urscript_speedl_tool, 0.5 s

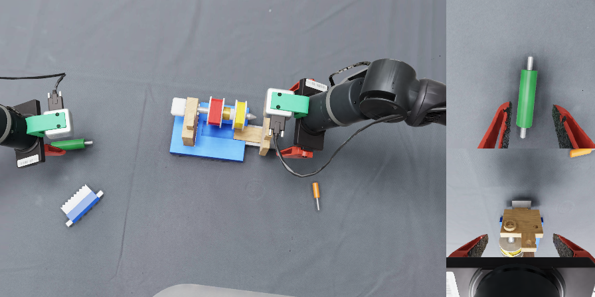R 110 810 227, -47 88 7, -13 1 -99, 97. L -301 865 211, 35 93 5, 18 -1 -98, 33. Camera 921, 0 97 22, 100 0 0

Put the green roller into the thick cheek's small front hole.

speedl(in_tool([0.000, 0.000, 0.000, 0.00, 0.00, 0.00]), a=5) # right
rq_move(1) # right
speedl(in_tool([-0.009, -0.003, -0.004, -0.01, -0.01, 0.07]), a=5) # left
rq_move(170) # left
